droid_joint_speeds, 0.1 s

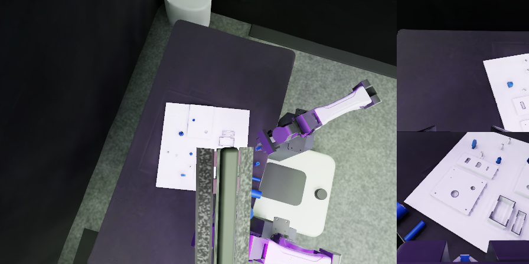R joints 39 43 31 -31 0 0, 176 -105 93, 56 47 -68, 64 -77 0, 9. L joints 0 72 71 -41 1 1, 334 245 212, 74 -2 -68, -3 -100 0, 73. Camera 382 144 1338, 5 -20 -98, -97 -25 1

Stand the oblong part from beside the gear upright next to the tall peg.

[-0.01, 0.03, -0.41, 0.41, 0.01, 0.00, 1.00, 0.00, 0.00, 0.00, 0.00, 0.00, 0.00, 0.01]
